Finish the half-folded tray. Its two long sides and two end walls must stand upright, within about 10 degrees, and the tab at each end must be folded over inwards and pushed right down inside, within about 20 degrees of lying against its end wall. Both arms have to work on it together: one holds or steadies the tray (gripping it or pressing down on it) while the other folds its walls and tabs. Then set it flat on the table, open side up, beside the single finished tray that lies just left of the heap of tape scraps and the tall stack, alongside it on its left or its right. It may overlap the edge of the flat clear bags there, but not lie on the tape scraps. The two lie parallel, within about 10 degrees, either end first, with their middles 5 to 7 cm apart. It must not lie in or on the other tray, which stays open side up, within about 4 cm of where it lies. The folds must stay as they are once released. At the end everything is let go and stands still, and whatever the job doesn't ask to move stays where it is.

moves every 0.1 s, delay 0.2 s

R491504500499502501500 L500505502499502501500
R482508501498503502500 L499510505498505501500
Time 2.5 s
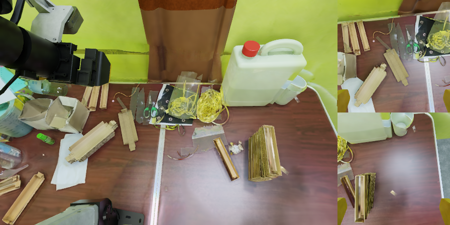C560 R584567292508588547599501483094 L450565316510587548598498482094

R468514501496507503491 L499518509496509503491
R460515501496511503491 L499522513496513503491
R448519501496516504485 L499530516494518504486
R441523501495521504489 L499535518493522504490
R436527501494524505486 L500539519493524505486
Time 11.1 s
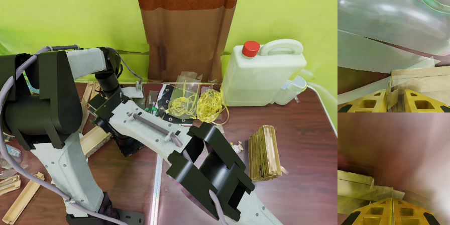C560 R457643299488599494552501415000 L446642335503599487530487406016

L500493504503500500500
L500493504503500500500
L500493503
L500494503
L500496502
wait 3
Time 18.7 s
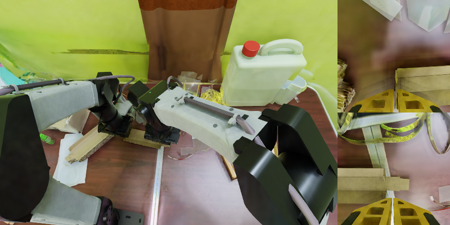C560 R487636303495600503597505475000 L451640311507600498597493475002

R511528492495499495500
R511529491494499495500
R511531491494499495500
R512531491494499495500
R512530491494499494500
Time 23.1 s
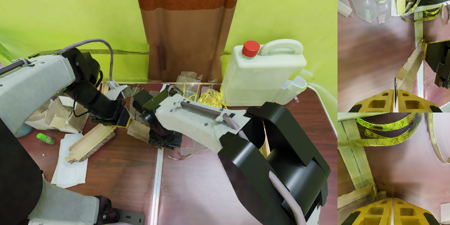C560 R489643302497600500597503476000 L459618310538592489589460478002

R497487499503500516529 L497503501501500502498
R493486499504499519520 L495506502
R496488498503499516518 L489518502501500508498
R499492497501500512510 L483530502502501514498
R501493497500500507505 L482543496500500520498
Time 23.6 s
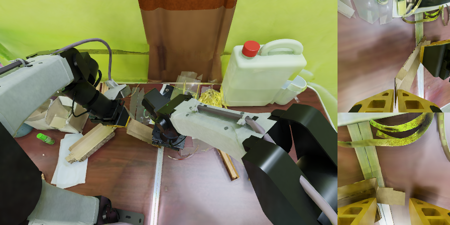C560 R487642303476597506594524477036 L457618312537592493590462477002

R503494497500500503500 L483551488498500524498
R503495497 L488549485496499524498
R503495497 L491545484496499523498
R503495497 L493537484496499518498
R503495497 L493532482494499515498
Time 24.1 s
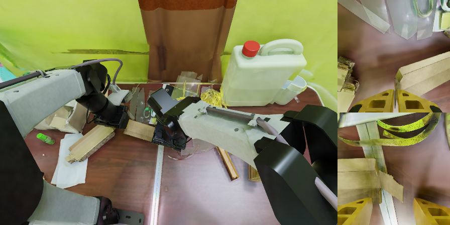C560 R486642303471596506593529477041 L452632315515599503596486474002

R503495497 L495525483493499511498
R503495497 L496520484493500508498
R503495497 L498519484493500505498
R503495497 L499519484493501504498
R503495497 L500519484493501504498
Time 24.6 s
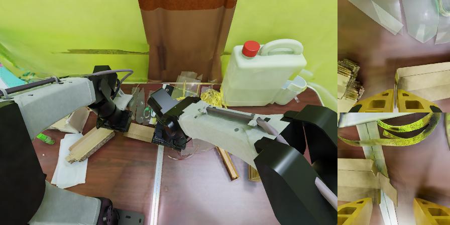C560 R486642303471596506593529477041 L451635315506600504597496476002

R503495497 L500518484493501504498
R503495497 L499514487494501503498
R503495497 L499508493496500502498
R503495497 L500504497
R503495497 L500502498
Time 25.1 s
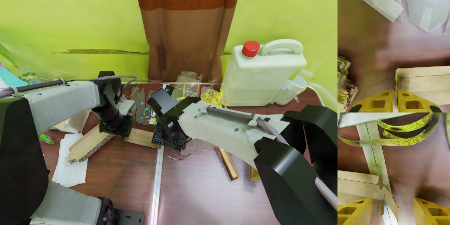C560 R486642303471596506593529477041 L451639311502600499597497476002

R503495497
R503495497
R503495497
R503495497
R501493498500499501500
R499491500500497501500
R497491501500497501500
R494491502
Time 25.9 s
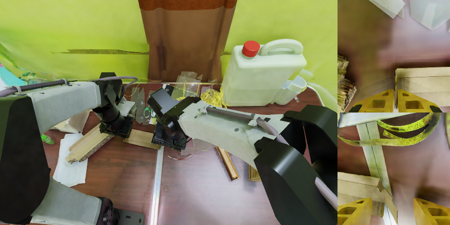C560 R486642303471596506593530478041 L451640311502600498597498476002

R494490503
R494491504
R494490504
R494491503
R493491503
R494491504
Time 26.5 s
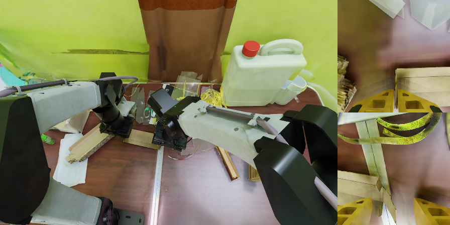C560 R487642302472596505593529479041 L451640311502600498597498476002

R494491504
R494491504
R494491504
R494491504
R495492503
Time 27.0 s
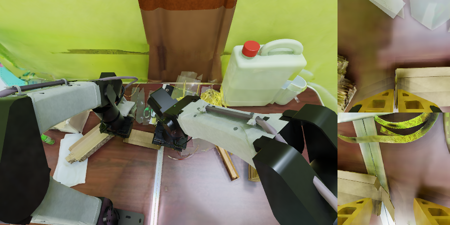C560 R487642302472596504594528478041 L451640311502600498597498476002

R496494502
R498495501
R498495501
R498496501
R498496500
R499496500
R499497501
R500497501
R499497501
R499497500
R499497500
R500497501
R500497501
R500497501
R495499500
R491501499501501502500
R488502501501501503500
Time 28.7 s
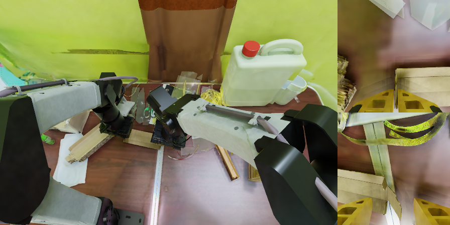C560 R486640303471596505593529479041 L451640311502600498597498476002

R487503501500501503500
R491504499
R492504500
R491506500
R491507500
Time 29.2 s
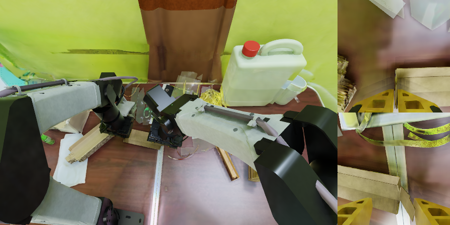C560 R482638304467594508592534480041 L451640311502600498597498476002

R491509499
R493512498497501498500
R496515496496502497500
R499518495496502496500
R500520495496502496500
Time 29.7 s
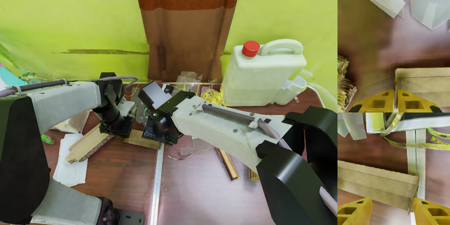C560 R478635306465593510591537481041 L451640311501600498597498476002

R501521496496501496500
R502521496496501496500
R502521497496501496500
R503517496496501497500
R502513497497501497500
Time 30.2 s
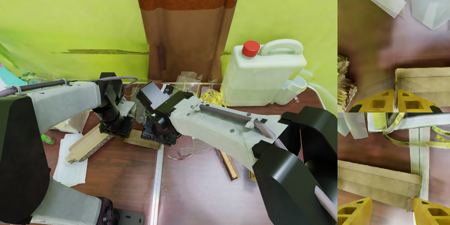C560 R478637305466594509591535480041 L451640311501600498597498476002

R502512497498501498500
R502512497498501498500
R502512496498500498500
R500506497498500498500
R498501497498500498500
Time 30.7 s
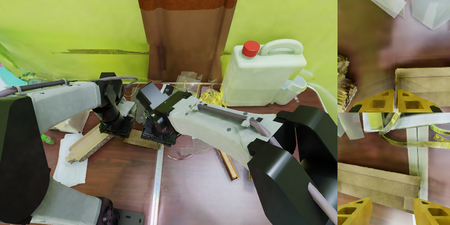C560 R478637306466594508591535479041 L451640311501600498597498476002

R499496497498500497500
R499492497498500497500
R501491499500500497486
R504491502501500497486
R510496501500500496480
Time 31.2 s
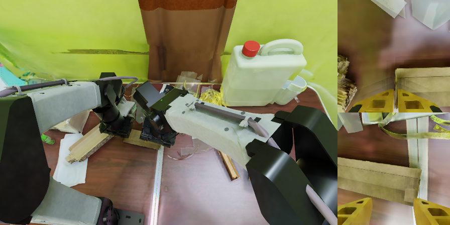C560 R477635304469595505592532479034 L451640311501600498597498476002

R513497501501500496487
R513498502501500496494
R513499501502500496500
R513500501502500497500
R514501501502500497500
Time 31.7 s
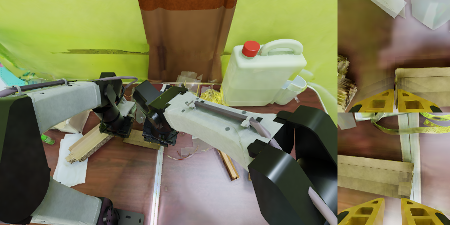C560 R480635303473596503594527478015 L451640311501600498597498476002

R514502500501499497500
R513503500501499497500
R512504501
R512504500
R512504500
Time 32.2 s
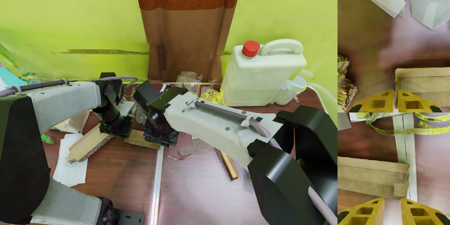C560 R480635303474596503594526478015 L451640311501600498597498476002

R512504500
R511503501
R511503501
R511502501
R508501501
R504497501
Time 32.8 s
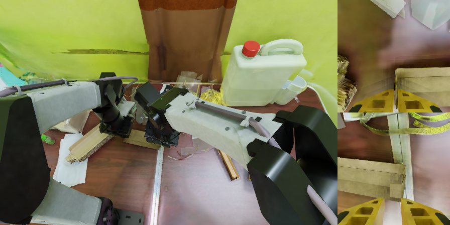C560 R482637302476597502594524478015 L451640311501600498597498476002

R501495501
R500495501
R499494501
R499495501
R499496501
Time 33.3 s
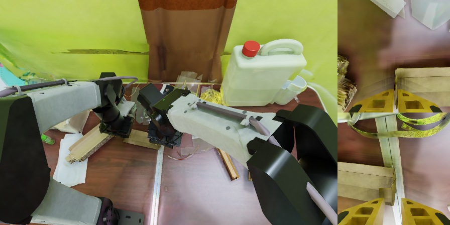C560 R484638302477597503595523479015 L451640311501600498597498476002

hold
hold
hold
R501504501
R501507501500501501500
R502508500
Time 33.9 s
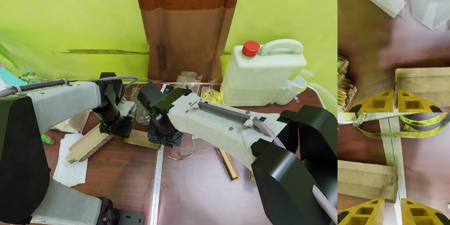C560 R483637303476597504595524479015 L451640311501600498597498476002

R502509498
R500510498
R500508498
R501510497
R500511497
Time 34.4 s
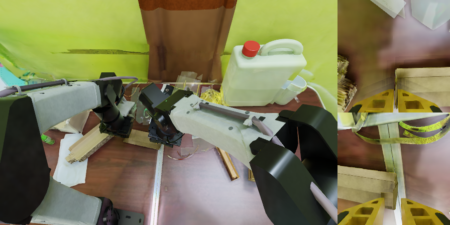C560 R483638304475597506594526479015 L451640311501600498597498476002

R500511497
R500512497
R501512496
R501511496498501498500
R501511496497501498500
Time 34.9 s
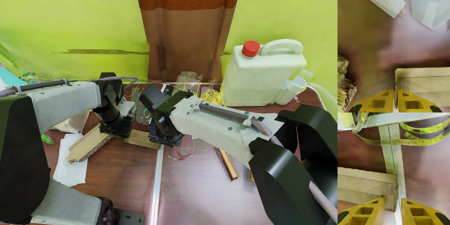C560 R483639304474596506594527479015 L451640311501600498597498476002

R501511496497501498500
R501511496498501498500
R501511496
R501510496498500498500
R501509497
R501507498
R501505499
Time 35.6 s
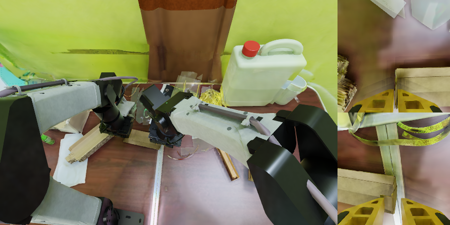C560 R484640304475597506594526478015 L451640311501600498597498476002

R500502499
hold
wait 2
R501500500500500500493
R502499500500500500493
R501500500
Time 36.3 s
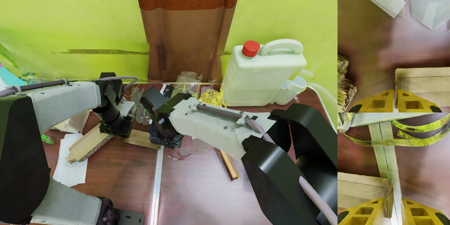C560 R484641303476597505594525478011 L451640311501600498597498476002

R500502500
R499502500
R499503500
R499503500500500500492
R499502500500500500492
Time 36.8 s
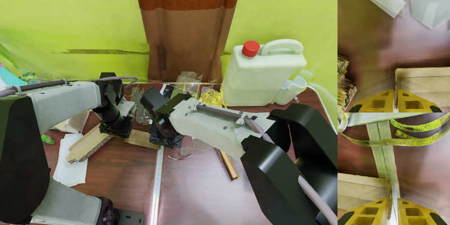C560 R484642303476597505594525478008 L451640311501600498597498476002

hold
hold
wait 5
L500500500500500500514
L500501500500500500512
L501496502501500501508
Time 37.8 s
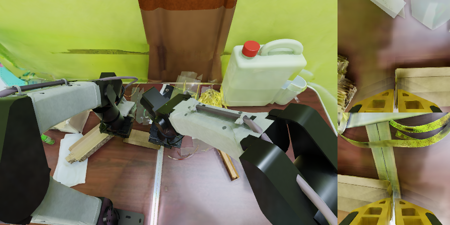C560 R484642303476597505594525477002 L451640311502600498597498476005

L501491503
L500484504
L500476506
L503477511502488500510
L505481513502475499510
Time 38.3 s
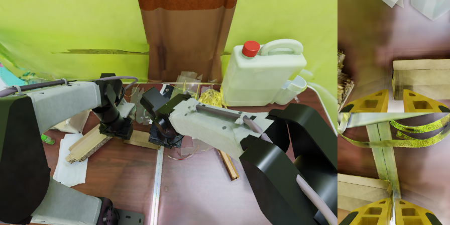C560 R484642303476597505594525477002 L451639308501600493597497476013

L506487511500464498515
L508491508497459497510
L509494507496456496515
L509496507495455495511
R500500500499500497498 L508496505494454495515
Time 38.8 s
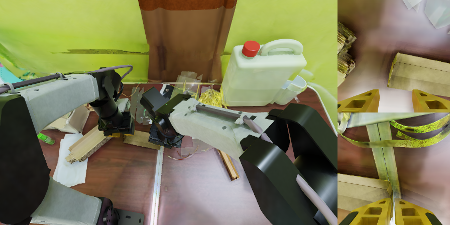C560 R484642303476597505594525477002 L453635310505599491599496513037

R500500500498500494498 L507496506494453495510
R499499501498500491498 L507495507494453495515
R498499502499500489498 L507495506493453495511
R498500502499501489498 L507495506493453494515
R498500502499501489498 L508496505492453494510
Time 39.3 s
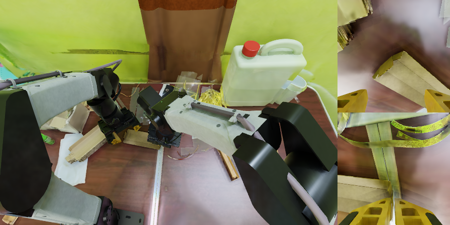C560 R484642303483599502596517478002 L455635309516598488578495563061

R498500502499502491498 L508497504492453494515
R498500502499502493498 L508498503492453494511
R498500502500502496498 L505498501493465496505
R498500502500502498498 L503497501496478497500
L501496502499488499500
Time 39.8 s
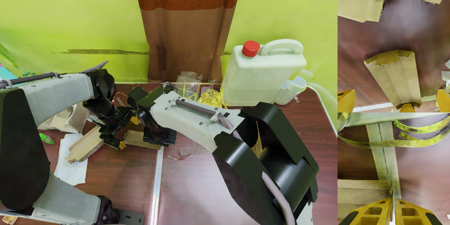C560 R484642303495600500598505479002 L458635309528595489534501594080

L500497502500493499500
L499497502501496499500
L499497502501497499500
L499497502
L500497501
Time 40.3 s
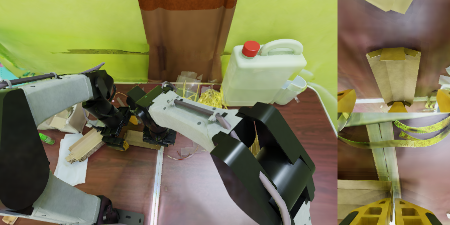C560 R484642303495600499598504479002 L458635309530595490525503597080

L500498501
hold
hold
hold
L499507499500498500500
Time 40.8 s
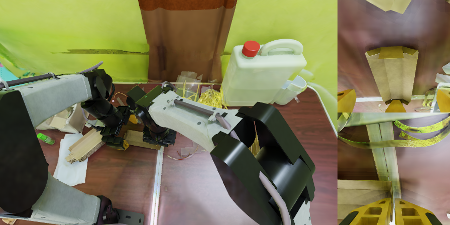C560 R484642303495600499598504479002 L458634310530595491525501597080

L499512498500496500500
L499514496499495500500
L499510496499496500500
L500509497
L500509499
L500510499
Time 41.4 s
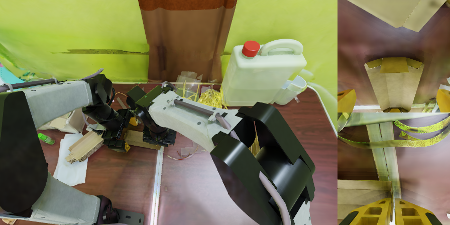C560 R484642303495600499598504479002 L458638309530595494520500598080

L500509498
L500511497
L500512497497500500500
L501511497496500500500
L500510495496500500500
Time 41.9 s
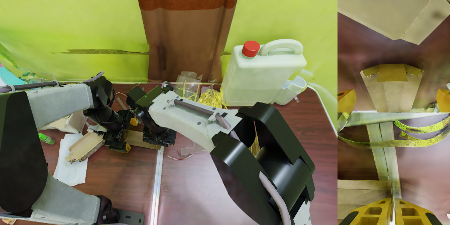C560 R484642304495600499598504479002 L458640310530595496520497598080

L500508496496500500500
L501507496497500500500
L501507497497500500500
L500507497497500500500
L500506497497501500500
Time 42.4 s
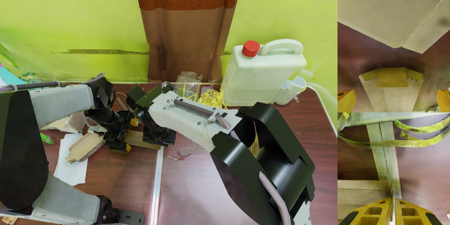C560 R483642304495600499598504479002 L458641310530595496520498598080

L500504498
L500503498
L500503499
L500503499
L500502498499500504495
L501501497500500508495
L500501497500500510488
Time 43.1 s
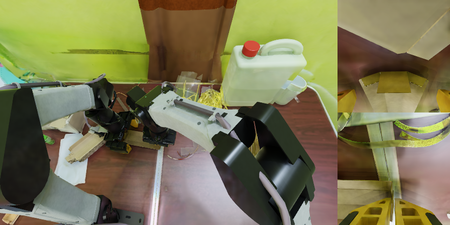C560 R483642304495600500598504479002 L458642309530595494519500598078

L500501497501500510491
L499499498501500507489
L499498499501500505492
L498498499501501504500
L498498499501501504500
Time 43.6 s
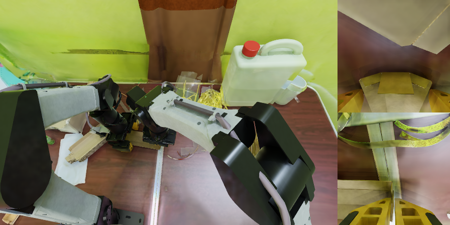C560 R483642304495600500598504479002 L458643309524597494518501598061

L498498499501502504500
L498498499501501503500
L498497500501501502492
L499497500501500501492
L500495501501500500489
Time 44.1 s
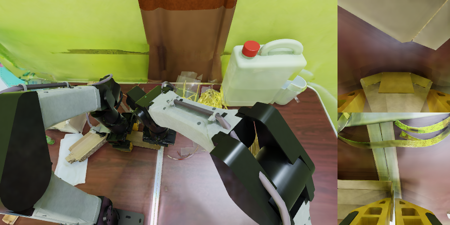C560 R483642304495600500598504479002 L458643309521598495519501598057

R500500500500503499498 L500494500501500500493
R500500500500503499498 L500494500500500500489
R500500500500503499498 L501495501500500500493
L501495501500500499489
L501495503501500499492
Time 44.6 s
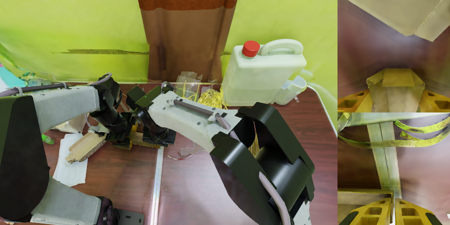C560 R483642304496600500598504479002 L458641308520598495519501598041

L502495504
L502495504
L501496504
L501496504
L501496504
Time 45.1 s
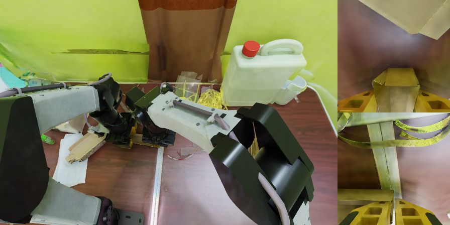C560 R483642303496600500598504479002 L458641308520598495519501598035

L502496503
L501496503
L501497503
L501498503
L500499503
L500499502
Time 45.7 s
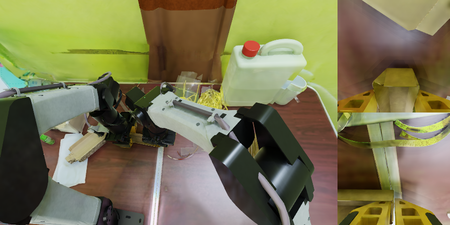C560 R483642303496600500598504479002 L458640308520598495519501598034

hold
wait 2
R498500502499501500518 L500500502500500498500
R496500502499501500518 L501500502499500496500
R495493502500501501512 L501501501499501495500
R494485502501501503500 L500503500498501495500
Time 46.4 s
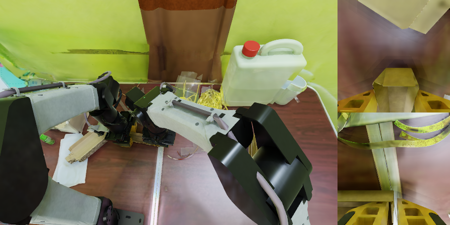C560 R484643303499600499598501478018 L458640309521598496519500598034

R494478502501501505500 L500505498498501496500
R493471503502501506500 L500507498498500498500
R495464503503501509500 L500509497
R495459503504501512500 L499510497498500501500
R494458503504501513500 L499510496
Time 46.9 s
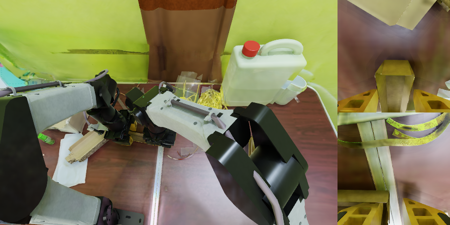C560 R485643303500600498598500478018 L458639310525597497520498598034

R498458501504500514500 L499511495497500503500
R501462502504500515500 L499511495498500505500
R505466500503500514500 L498511495498500506500
R504467500504499513500 L498511494498500507500
R502468499504499513500 L497511493497499507500
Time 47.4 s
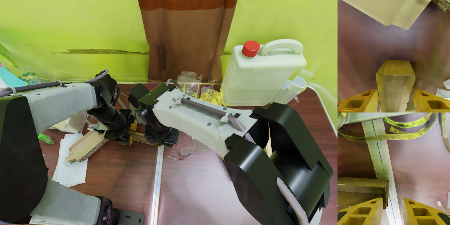C560 R486638303492600500597508476018 L459639310523597498520498598034

R501468498504498512500 L497511492498499509492
R502469499503498511500 L497510492499499512492
R501471500503498510500 L497510492499499511500
R498472501504498509500 L495509491498498511488
R496473501504498508500 L494509491499498511488
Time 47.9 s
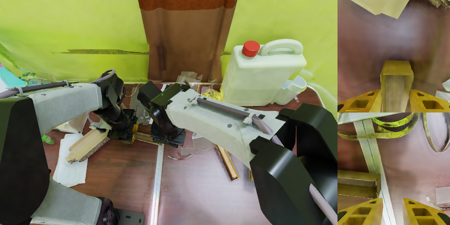C560 R489636302487599501596513476018 L459640311515599498521498598027

R495473501504499508500 L495508491499499509494
R495473501504499508500 L494508491499499507500
R495473501504499508500 L494509491498499506500
R496475502503499507500 L494509491498499505500
R497483502502499505500 L494509492498499505507
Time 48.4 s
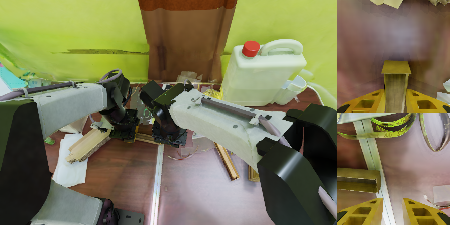C560 R489634301484599502596516476018 L460640311510600499521499598019

R499492501 L494509492498499505500
R500498500 L494508492498499504500
L494508492497499504500
L494508492497499504500
L495508492497499503500
